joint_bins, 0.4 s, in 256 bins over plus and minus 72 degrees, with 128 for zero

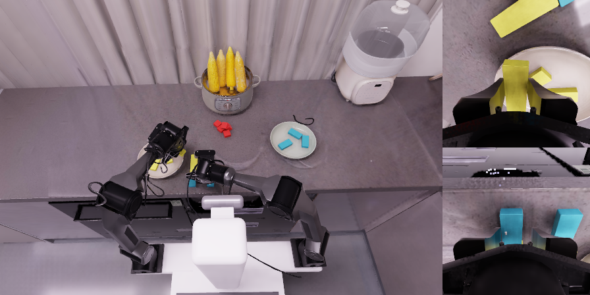R joints 61 116 -93 -19 62 69, 270 60 24, 35 1 -94, 1 100 2, 42. L joints -25 100 -81 16 62 -90, 374 186 84, 33 11 -94, -82 52 -23, 29. Camera -180 -1 913, 56 1 -83, -3 -100 -3

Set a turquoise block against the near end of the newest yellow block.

109 117 132 128 127 133 127 128 128 128 128 128 128 0
